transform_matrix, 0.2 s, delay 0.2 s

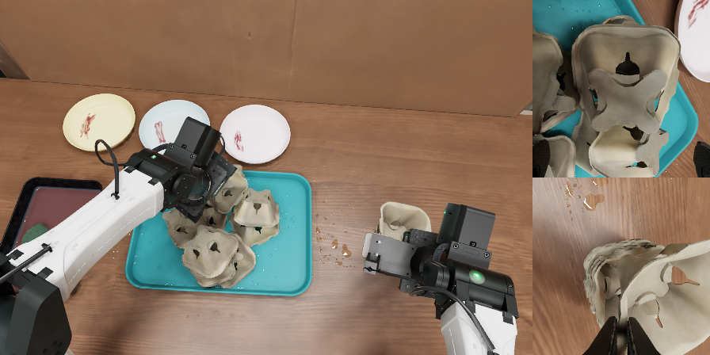R 277 -293 174, 46 1 -89, 88 -12 46, 8. L 399 80 140, 39 -17 -91, 73 -55 41, 86. Camera 51 -42 847, 47 2 -88, 7 -100 2
right matrix: 0.106 0.881 0.461 0.277 0.992 -0.124 0.010 -0.293 0.066 0.456 -0.888 0.174; gripper: 0.008
left matrix: 0.563 0.729 0.388 0.399 0.821 -0.546 -0.166 0.080 0.091 0.412 -0.907 0.140; gripper: 0.086

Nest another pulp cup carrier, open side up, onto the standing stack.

right matrix: 0.098 0.899 0.428 0.290 0.991 -0.051 -0.120 -0.321 -0.086 0.436 -0.896 0.171; gripper: 0.000
left matrix: 0.562 0.724 0.399 0.405 0.816 -0.563 -0.128 0.085 0.132 0.397 -0.908 0.140
